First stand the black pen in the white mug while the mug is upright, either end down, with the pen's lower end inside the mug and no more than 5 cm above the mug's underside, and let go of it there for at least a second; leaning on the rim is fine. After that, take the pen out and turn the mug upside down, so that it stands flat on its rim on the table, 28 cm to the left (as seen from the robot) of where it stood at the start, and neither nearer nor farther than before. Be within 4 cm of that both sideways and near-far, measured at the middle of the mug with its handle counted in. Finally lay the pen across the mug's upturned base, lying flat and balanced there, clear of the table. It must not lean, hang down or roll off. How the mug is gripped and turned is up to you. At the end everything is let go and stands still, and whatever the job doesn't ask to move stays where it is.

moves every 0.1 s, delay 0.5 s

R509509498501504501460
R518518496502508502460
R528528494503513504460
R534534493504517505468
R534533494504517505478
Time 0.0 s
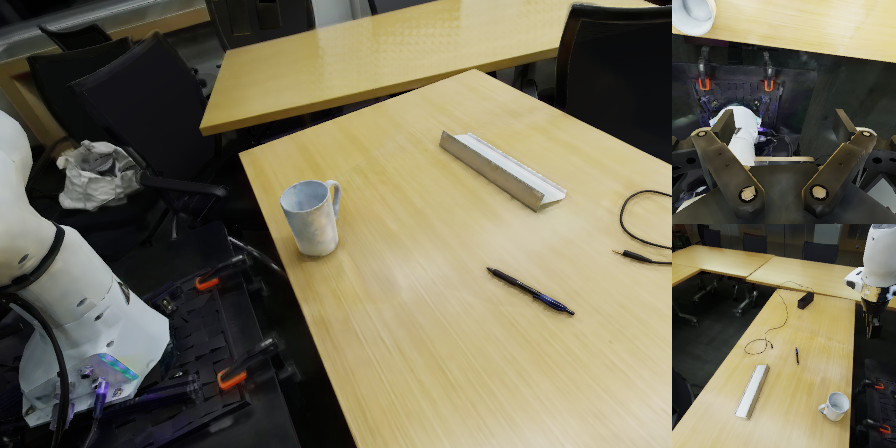C542 R472533361493595470551478417087e369468331

R537532496504517505489
R538530497504517504500
R539530497504518504500
R540530496504519504500
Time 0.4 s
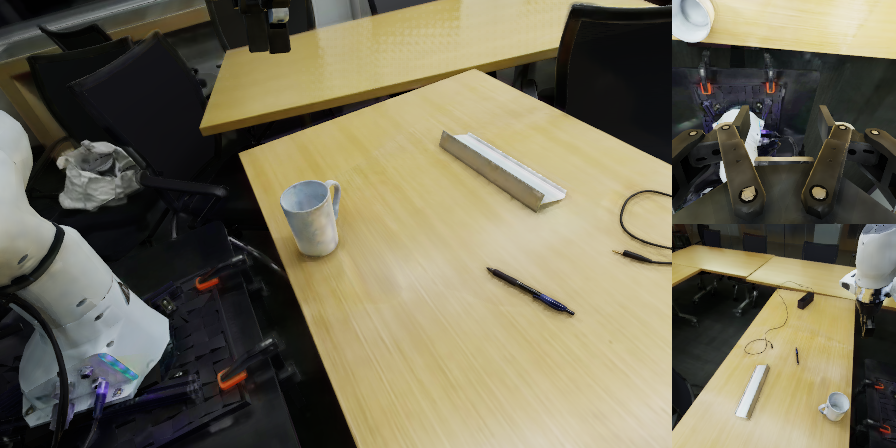C542 R476538359489595472546480414058e373467332

R541531496504519504500
R541531496504519505500
R542532496503519505500
R542532496503519505500
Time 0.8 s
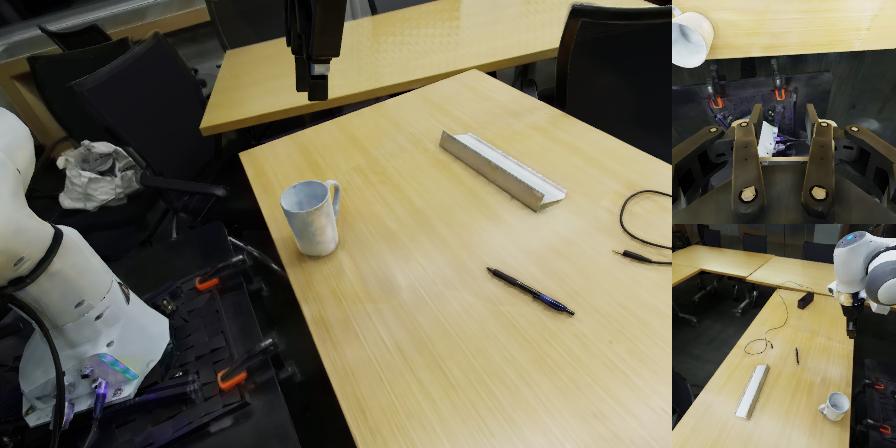C542 R484548357481595477535485408041e384465336

R543533496503518505500
R543533495504518504500
R544533495504519504500
R543532494503519504500
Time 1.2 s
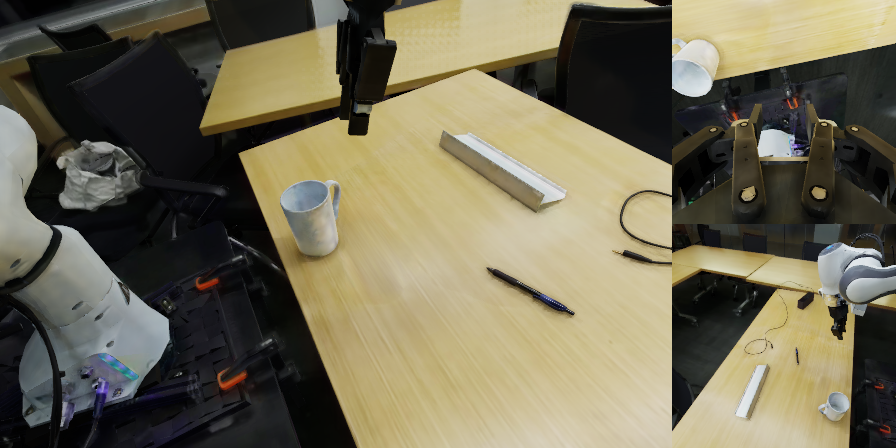C542 R493558355473595484520489402041e397465340

R543532494503519505500
R544533495503518505500
R544533495503518505500
R544534495503518505500
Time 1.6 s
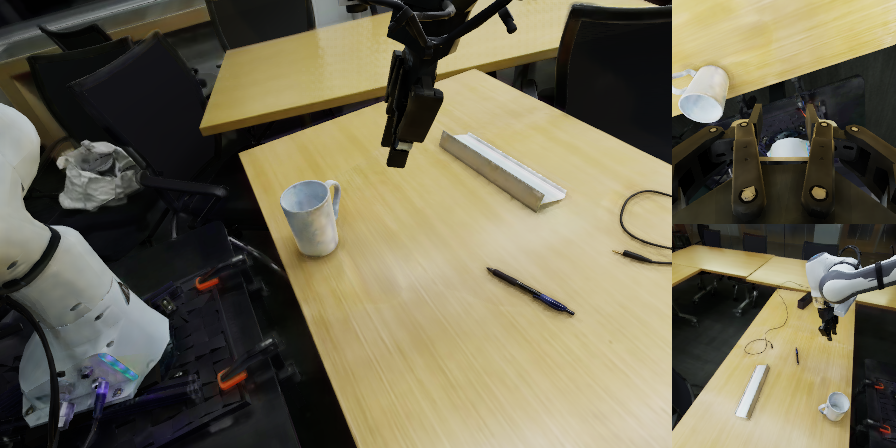C542 R503568353466594493503493400041e412468342

R543533494503519505500
R542532494503519505500
R542532494503518506500
R541531494504518506500
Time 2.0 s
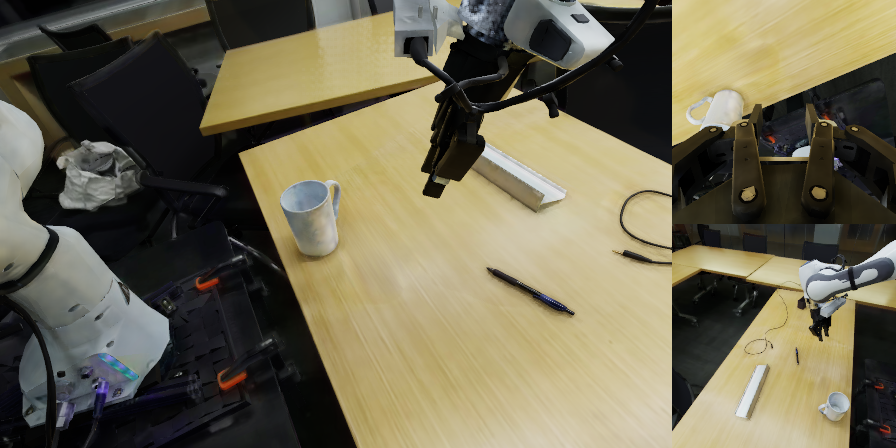C542 R514580350461592504484497401041e428474344

R541531494504518507500
R541532493504518507500
R542532493503518507500
R542532494503518506500
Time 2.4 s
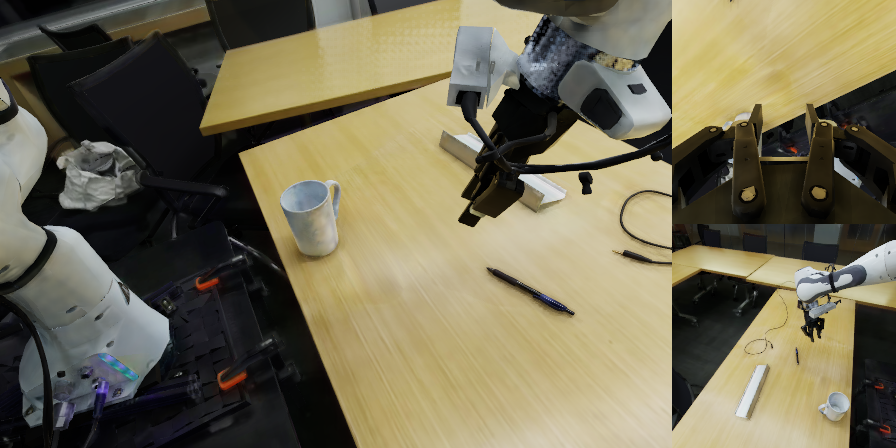C542 R525591348460590514467500405041e442483343

R542533495503518506500
R541533495504517506500
R540532495504516506500
R536533496504515506500
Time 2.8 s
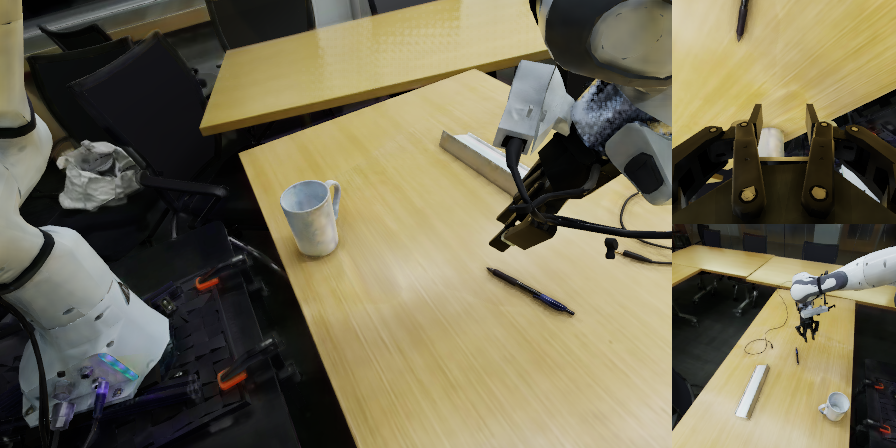C542 R535601346458588524452501412041e454495341

R532532497503513505500
R527529498503511504500
R522521500502508503500
R516516501502506502500
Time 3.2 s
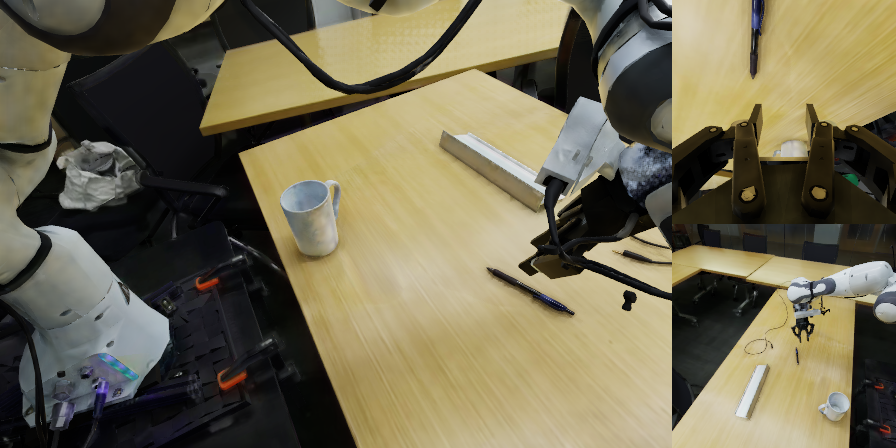C542 R545611343459585534438501422041e463509337

R512513502502504502500
R509510503502503501500
R507508502501503501500
R506507502501503501500
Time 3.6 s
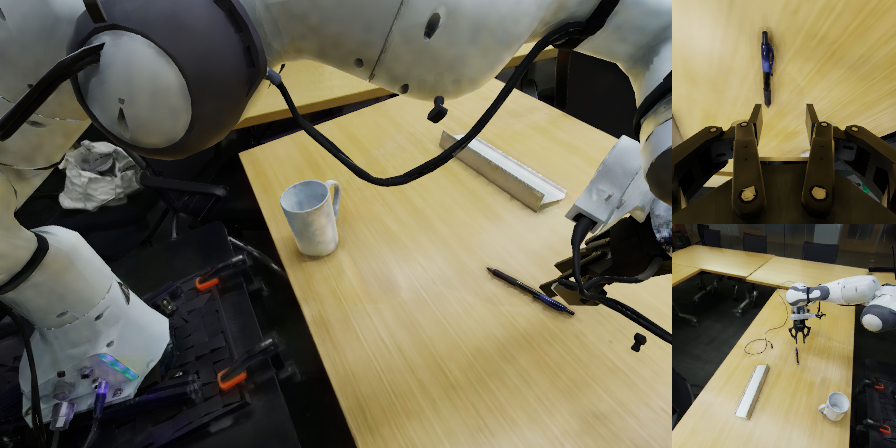C542 R552621341460583540430500429041e469524333

R505506502501503501500
R505506502502503501500
R504506502502503501500
R503504501502503501500
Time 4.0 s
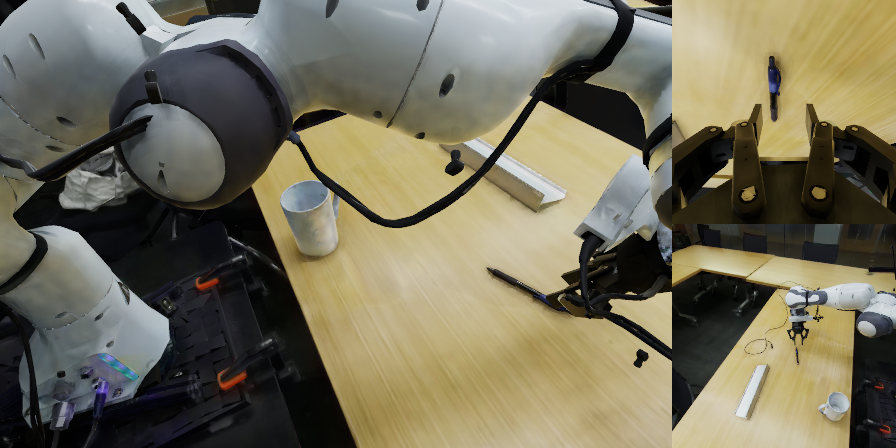C542 R555627341460582542427500431041e470534331

R503501501502503501500
R503498502501503501500
R503497502501503501500
R503496503501503501500
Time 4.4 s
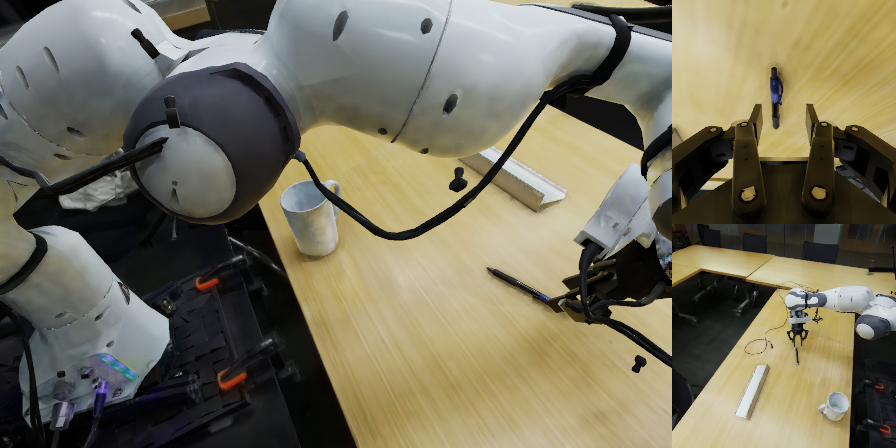C542 R556630341461582542427500432041e471537330

R502497502501503501500
R501497502
hold
Re500506498
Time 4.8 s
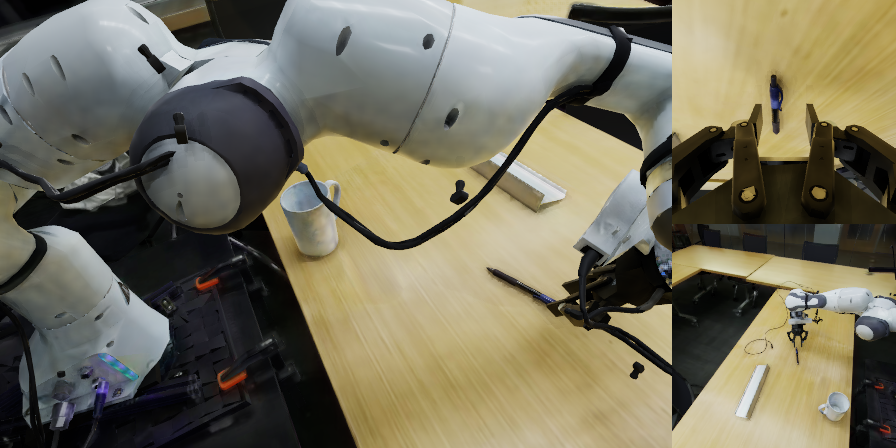C542 R556632341461582542427500432041e471539330

Re500506499
Re500505499
Re500505499
Re500504499
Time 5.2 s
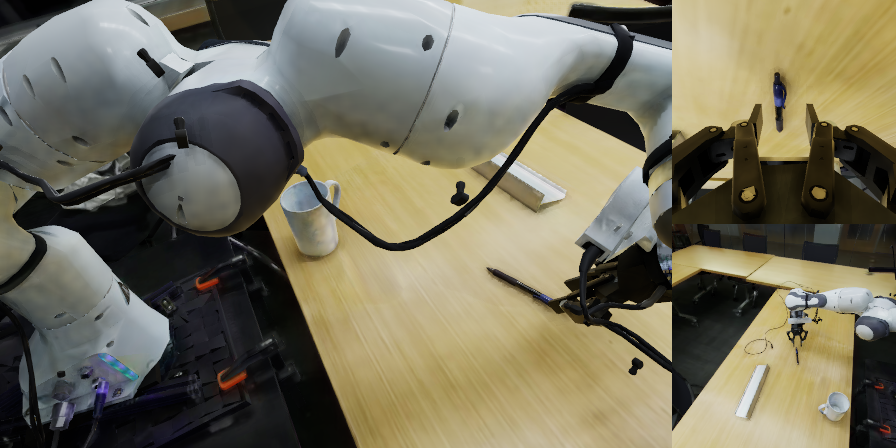C542 R557631342461581543425500434042e471539330

Re500504499
Re500504499
Re500504499
R500507501e501511499
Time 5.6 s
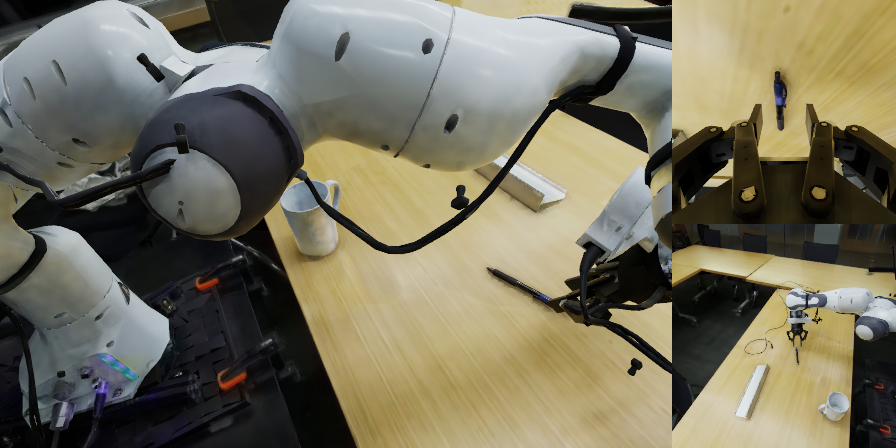C542 R557631342461581544425500434042e471540329

R500512502500499500500e501517500
R501515503e501520500
R501516503e501522500
R502515504
R502512503e500520500
R503510503e500518499
R502509502e500518499
R502509502e500518499
R502510501e499519499
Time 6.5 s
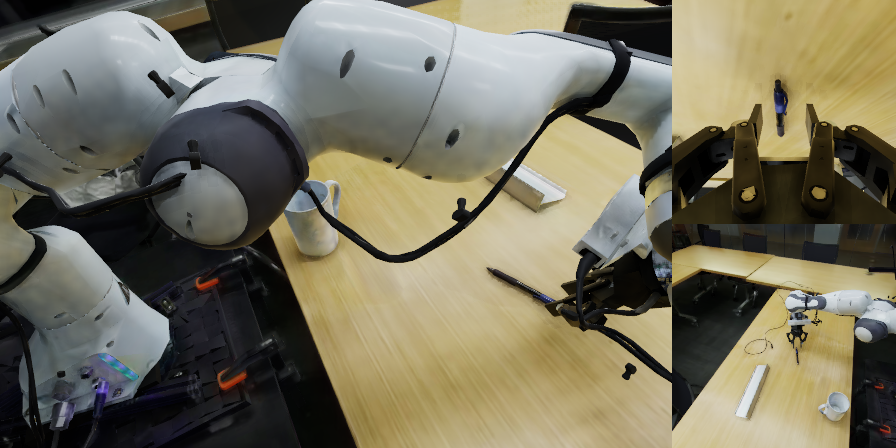C542 R557634342461581544425500434042e471543329

R502508501e499517499
R502505500e499515499
R502503500e499512499
R502503500e500512499
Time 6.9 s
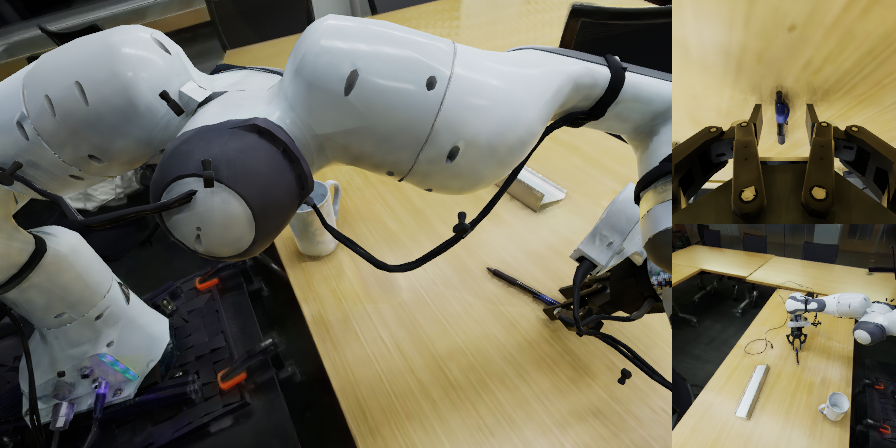C542 R557637343460580544425500434042e471545329

R501503500e500511499
R501503500e500511499
R500503500e500510499
R500503500e500510499
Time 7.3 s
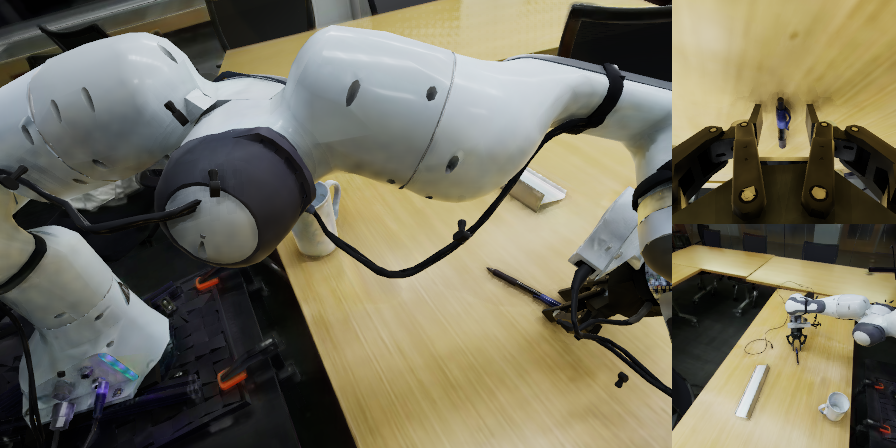C542 R557639343461580545425500434042e471547329

R500503500e500509498
R500503500e499509498
R500503500e499509497
R500503500e499509497
